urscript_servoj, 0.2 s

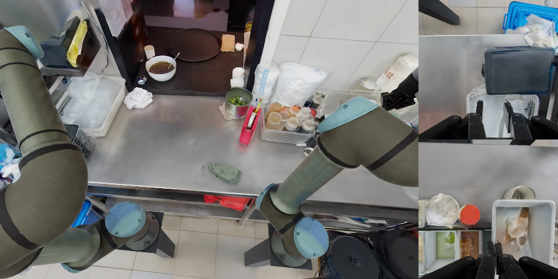R joints 41 -76 74 -84 -86 -47, 492 -639 319, 0 11 -99, 2 99 11, 3. L joints 129 -97 87 -88 -97 39, 300 682 405, 17 0 -99, 0 100 0, 30. Camera -141 31 957, 55 3 -84, 9 -100 2
servoj([0.7167, -1.3332, 1.2982, -1.4694, -1.5003, -0.8181]) # right
rq_move(246) # right
servoj([2.2485, -1.6924, 1.5188, -1.5320, -1.6919, 0.6887]) # left
rq_move(168) # left

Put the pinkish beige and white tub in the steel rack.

servoj([0.8029, -1.1517, 1.3271, -1.6840, -1.4941, -0.7339]) # right
rq_move(255) # right
rq_move(167) # left
